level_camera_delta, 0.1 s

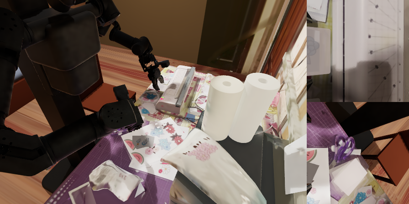R -125 605 561, -24 82 52, 91 0 42, 89. L 43 745 1042, 42 89 -16, -35 0 -94, 83. Camera 754, 0 65 76, 100 1 0

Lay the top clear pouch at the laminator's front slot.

R500500500500500500501 L499500501500500500499
